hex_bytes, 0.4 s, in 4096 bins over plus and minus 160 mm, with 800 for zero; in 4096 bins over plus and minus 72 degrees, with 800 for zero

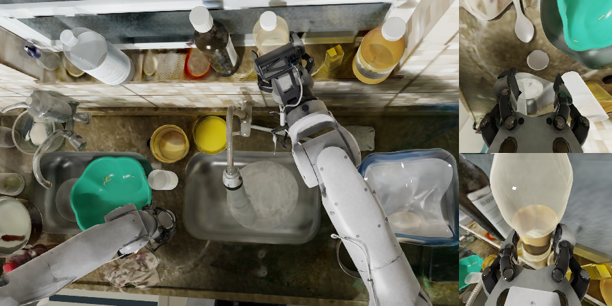R -50 812 281, -39 19 90, 92 0 40, 72. L -402 1226 -83, 1 100 0, -47 1 88, 68. Camera 1290, -16 98 9, 99 16 0

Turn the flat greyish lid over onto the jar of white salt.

77E7FB820800800800BC881B80986D7FE8027EE6A8
